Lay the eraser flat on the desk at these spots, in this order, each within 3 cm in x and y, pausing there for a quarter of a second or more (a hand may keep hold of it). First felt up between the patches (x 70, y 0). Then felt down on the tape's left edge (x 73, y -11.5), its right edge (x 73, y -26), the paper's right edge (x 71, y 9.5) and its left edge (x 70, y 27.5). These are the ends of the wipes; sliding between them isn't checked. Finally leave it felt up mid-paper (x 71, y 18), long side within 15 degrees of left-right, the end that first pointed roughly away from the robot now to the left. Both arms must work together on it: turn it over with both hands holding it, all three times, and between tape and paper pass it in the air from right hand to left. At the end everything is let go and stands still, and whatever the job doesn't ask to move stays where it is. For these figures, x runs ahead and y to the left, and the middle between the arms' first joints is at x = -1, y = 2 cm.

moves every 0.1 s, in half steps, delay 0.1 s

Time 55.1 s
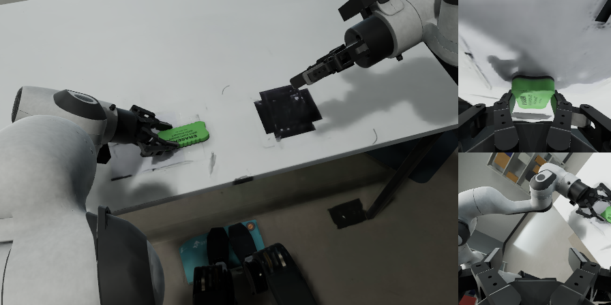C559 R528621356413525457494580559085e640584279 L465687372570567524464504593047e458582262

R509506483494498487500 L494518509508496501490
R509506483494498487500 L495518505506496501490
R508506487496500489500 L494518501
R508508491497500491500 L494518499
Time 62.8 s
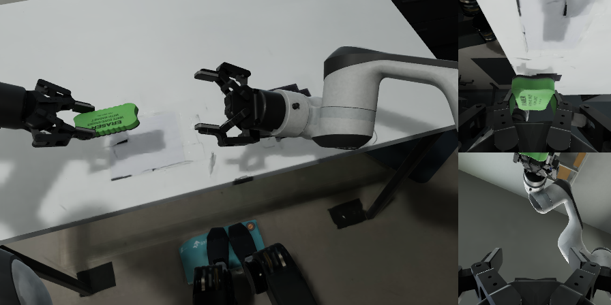C559 R482621348413453487503523403085e623598293 L437638351582556513484499599047e444565246

R461490491455498502500e497512504 L557374466498524487490
R473490493463498501500e500510502 L546398472498518489490
R479490494469498503500 L539414477497514491490
R487488496477498502500 L528434481497510493490
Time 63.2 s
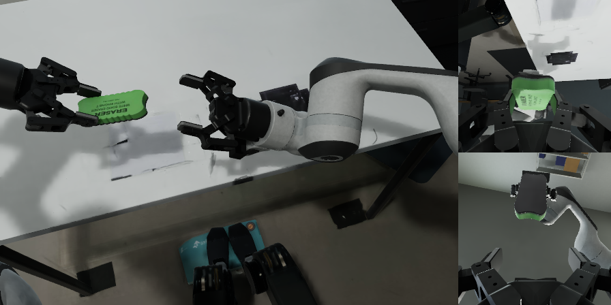C559 R477621348413451495503505400085e622599294 L443626348585552505494499600047e445563245

R492488497483498503500 L521446484497508495490
R497488495489498502500 L517458485497504495490
R501490496493500503500 L512464488
R501490496 L512468488
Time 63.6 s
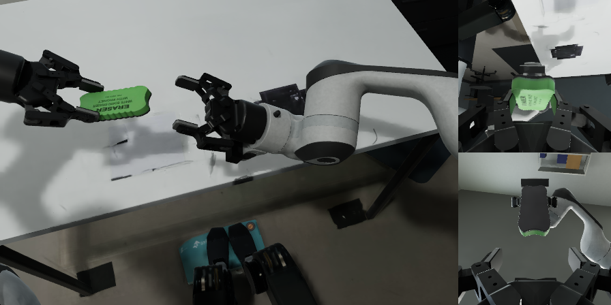C559 R476621348413452497503501400085e621599294 L444624348586551504496499600047e445563245

R501488494 L512468490
R501488494 L512468490
R503490494 L512468490
R505492497 L510472492
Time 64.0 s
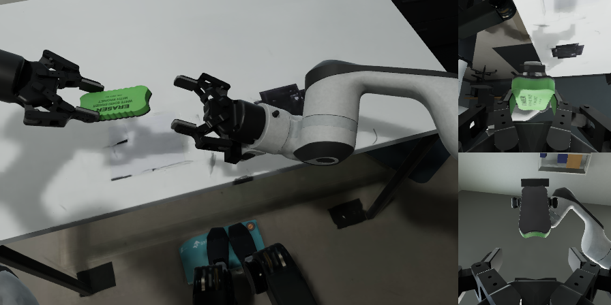C559 R476620347413451497503500400085e622600294 L445623347586550503497500600047e445563244

R508496499 L505478493
R506500499 L503488494
R504500499 L501498496
L500504498
